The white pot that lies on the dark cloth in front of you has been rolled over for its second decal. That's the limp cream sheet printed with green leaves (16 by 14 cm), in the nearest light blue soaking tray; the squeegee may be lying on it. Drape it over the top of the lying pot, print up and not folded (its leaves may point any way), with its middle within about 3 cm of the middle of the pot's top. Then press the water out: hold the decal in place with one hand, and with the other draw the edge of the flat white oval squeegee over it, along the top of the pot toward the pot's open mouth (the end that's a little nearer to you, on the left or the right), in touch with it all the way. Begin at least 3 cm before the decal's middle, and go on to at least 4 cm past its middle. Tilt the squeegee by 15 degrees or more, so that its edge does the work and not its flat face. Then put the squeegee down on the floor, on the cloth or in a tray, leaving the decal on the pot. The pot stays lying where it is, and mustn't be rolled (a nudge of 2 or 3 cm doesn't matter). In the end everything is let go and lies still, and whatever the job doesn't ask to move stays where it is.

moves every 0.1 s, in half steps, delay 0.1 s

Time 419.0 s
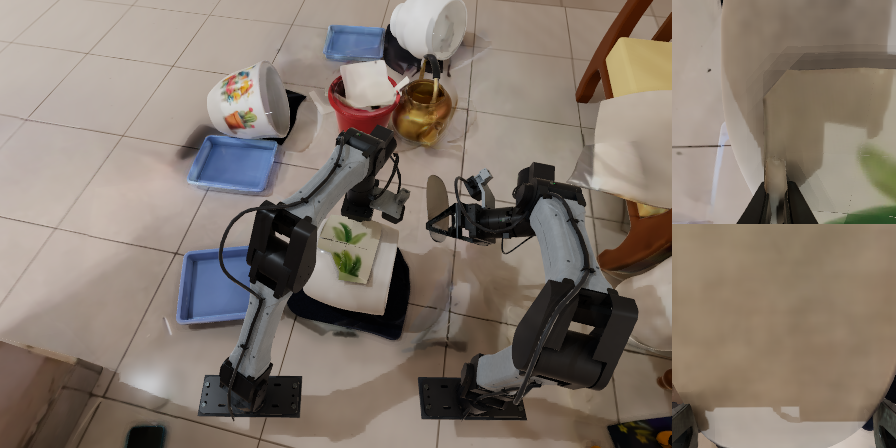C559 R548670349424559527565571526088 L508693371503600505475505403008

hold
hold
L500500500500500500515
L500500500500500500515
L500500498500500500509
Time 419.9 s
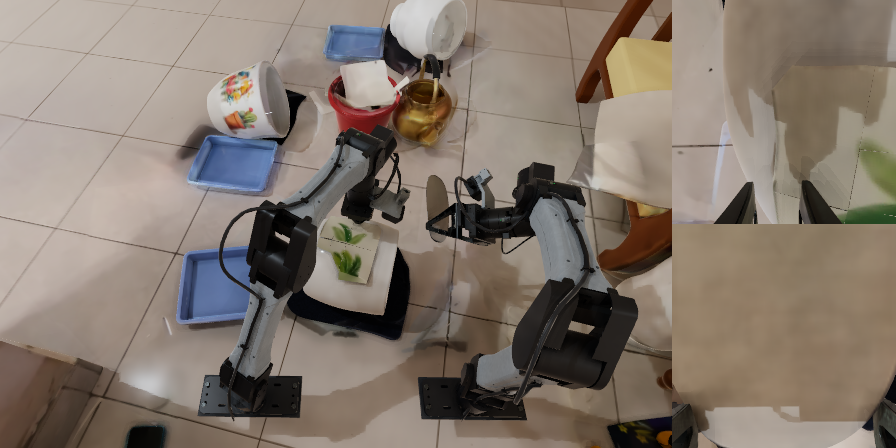C559 R548670349424559527565572526088 L508693371503600505475506403023

L497448492498492496500
L497436490497478488540
L499444488494466481540
L497454478487456475519
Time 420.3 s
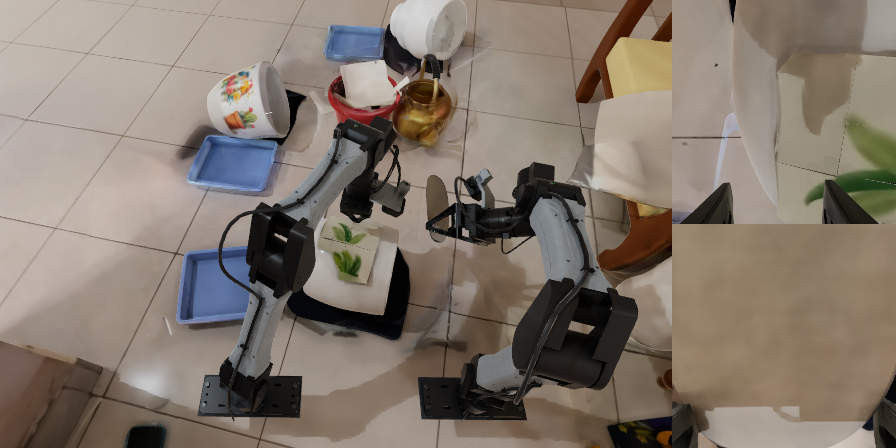C559 R548670349424559527565572526088 L507687371504600505479506402053

L501446476488452471500
L503436473490450467500
L502434468488450467500
R490502501 L499442460484450468500
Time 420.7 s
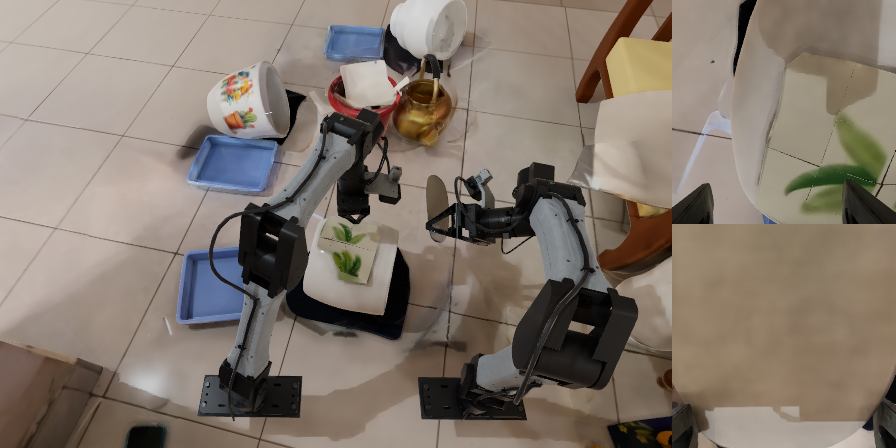C559 R548670349424559527565572526088 L506682370514599502502502400063

R480504500 L501454460482450468500
R472506499 L501458462482450468500
R469506496 L502456464482450468500
R469500494 L502454464482450468500
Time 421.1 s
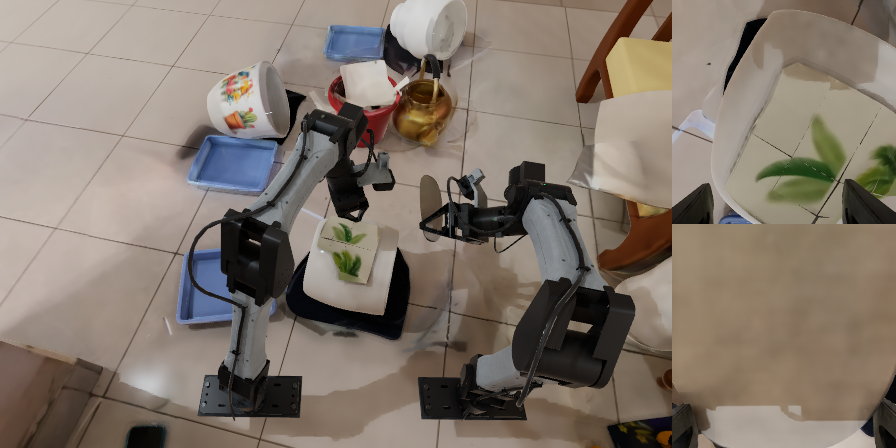C559 R545672350423559526564572528088 L504677367527596502525495403063

R469498492500504496500 L504454463482450468500
R471498492 L502454464480450468500
R473500493 L502456464480450468500
R473502493 L502456464480450468500
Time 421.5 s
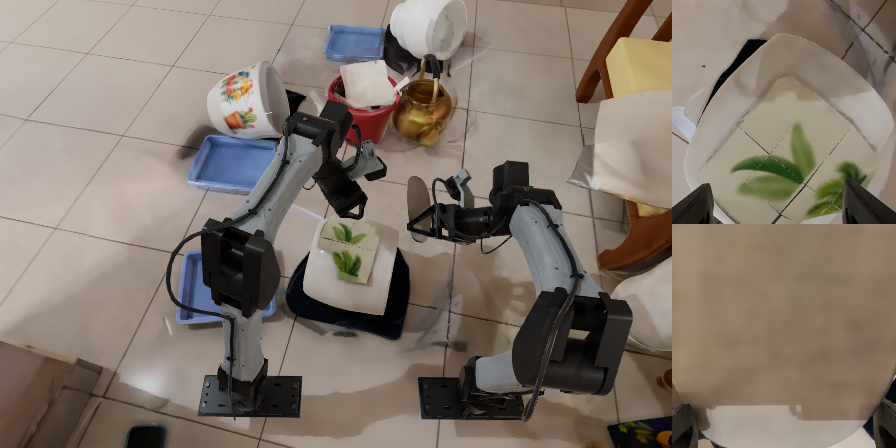C559 R538672350423559526564571528088 L504671364540591506549484414063

R473504493 L501458462480450468500
R473502493 L499458462478450468500
R473502495 L499458462478450468500
R473502495498504496500 L497458462478450468500
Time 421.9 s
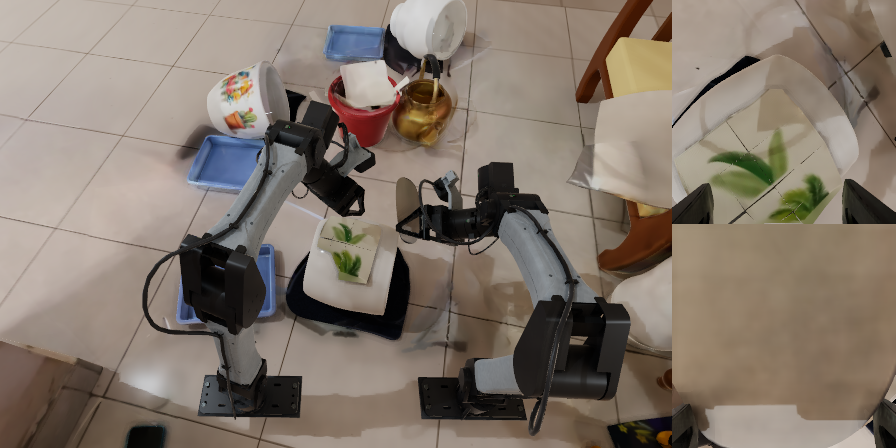C559 R532673350424559525564571528088 L503665362550586512565472429063

R475502495498504496500 L497460462478452468500
R475502497500504496500 L497460462478452468500
R475502497501506496500 L497462462476452469500
R463504496501506496500 L497464462476452469500
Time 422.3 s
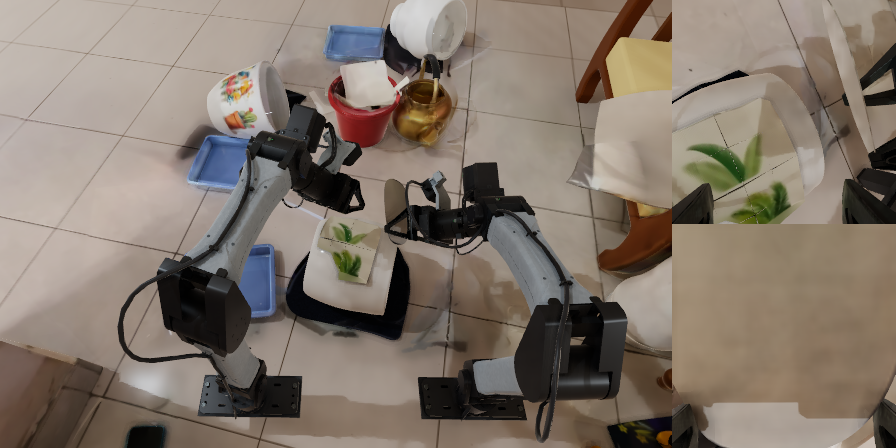C559 R527674350424560524565571528088 L502660359558579521575459448063

R453504496500506496500 L495464462476452469500
R447506496498506496500 L508486471479462474500
R447508498497508494500 L522508481479470478500
R472508499497510494500 L520520483482482486500
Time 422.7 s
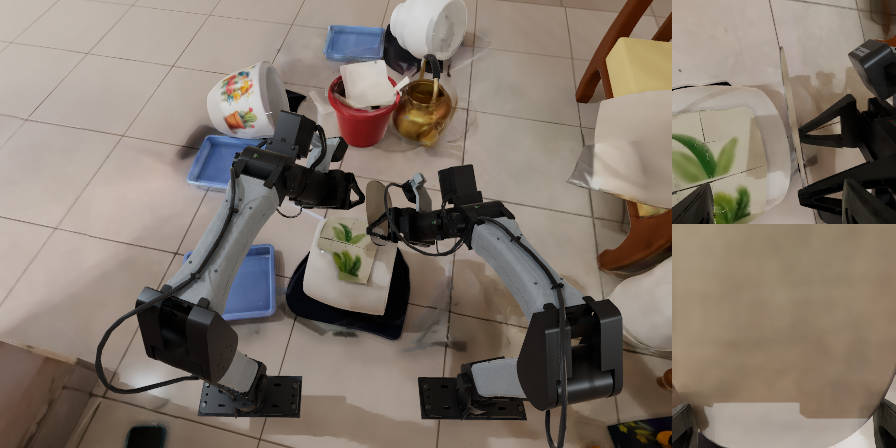C559 R516675350424560523565570530088 L502655359562572531578447466063

R494508501498510496500 L513520478483490492500
R509506505498510496500 L507508477489496495500
R509502505501506496500 L507504479494500497500
R508500503504504498500 L507504479494500497500
